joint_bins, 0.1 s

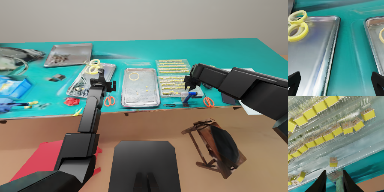R joints -55 32 78 -58 -88 -49 68, 603 -301 55, -13 -1 -99, -41 -91 7, 23. L joints 6 -9 0 91 0 0 -39, 612 270 119, 85 9 -52, 1 -99 -16, 99. Torso joints 60. Base. Camera 220 24 596, 51 -1 -86, 0 -100 2

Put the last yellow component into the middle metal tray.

129 127 128 130 128 129 127 61 128 128 128 128 128 128 128 252 128 128 128 128
